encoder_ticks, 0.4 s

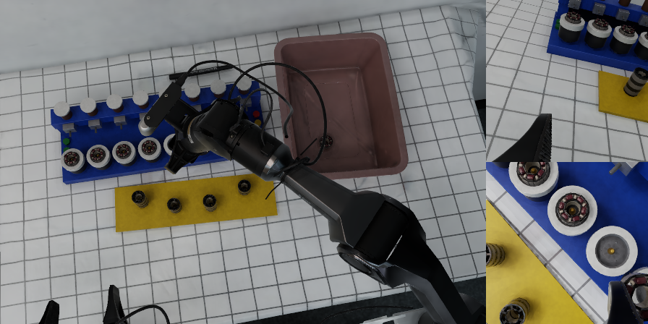R joints 43 132 -126 0 63 -1, 418 81 129, 32 29 -90, 70 -72 1, 25. L joints -6 0 -1 3 26 -18, 172 288 144, 93 -8 -37, 0 -98 21, 100. Camera 99 40 953, 29 -6 -95, -21 -98 0
2532,3554,612,2051,2764,2032,25,1979,2048,2039,2085,2349,1843,100

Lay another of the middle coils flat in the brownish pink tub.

2366,3314,986,2130,2632,1862,14,1979,2048,2039,2085,2349,1843,100
